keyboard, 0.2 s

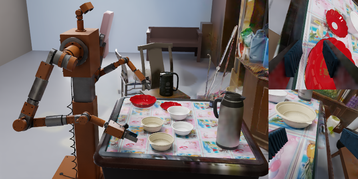R 3 785 1393, 91 40 -10, 2 -28 -96, 88. L 114 774 2153, 61 71 -35, -1 -44 -90, 32. Camera 871, 0 34 94, 100 0 0

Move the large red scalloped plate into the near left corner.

L> a19 f1 w2 k2 e5 j10 x2
